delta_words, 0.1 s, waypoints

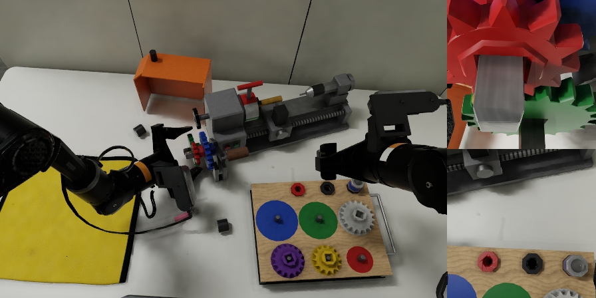R 210 496 281, -10 81 58, 99 5 11, 91. L -71 658 385, 66 39 65, 20 74 -64, 92. Camera 708, 0 86 51, 100 0 0

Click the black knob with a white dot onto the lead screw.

R right 0 tipaway 0 open 1 L left 10 up 5 near 10 open 1
